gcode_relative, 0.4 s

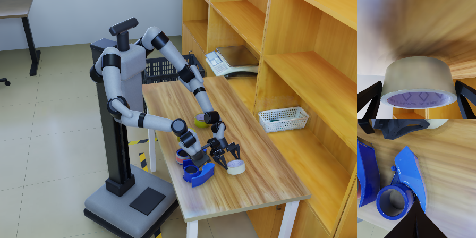R 567 -165 132, 3 47 -88, 90 -41 -18, 0. L 636 9 40, 70 -21 -68, 27 96 -1, 87. Camera 1195 -1266 1239, -47 68 -56, 82 57 0

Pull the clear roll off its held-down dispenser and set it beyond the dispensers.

T2 G91 G1 X-2.5 Y1.3 Z1.0 A0.2 B0.9 C-0.2 S90.0
